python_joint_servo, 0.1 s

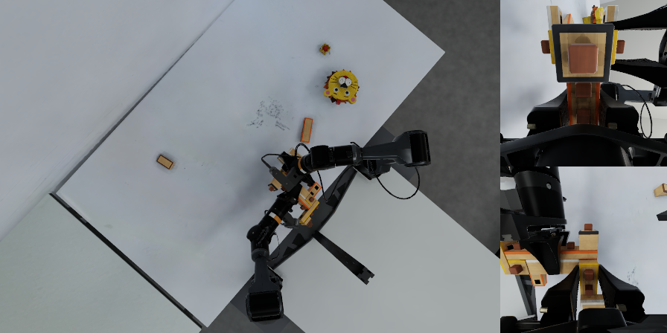R joints 45 80 -63 8 56 -46, 210 -49 148, 15 33 -93, 99 -4 14, 31. L joints -43 89 -26 61 -51 72, 150 -34 111, 4 -95 -32, -15 -32 94, 31. Camera 284 52 1340, 3 -3 -100, -75 -66 0
right.servo_j([0.786, 1.398, -1.098, 0.134, 0.977, -0.794])
right.gripper.move(0.031)
left.servo_j([-0.752, 1.548, -0.460, 1.065, -0.886, 1.258])
left.gripper.move(0.031)

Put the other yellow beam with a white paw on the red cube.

right.servo_j([0.794, 1.402, -1.084, 0.127, 0.965, -0.787])
right.gripper.move(0.000)
left.servo_j([-0.758, 1.541, -0.468, 1.067, -0.935, 1.272])
left.gripper.move(0.000)
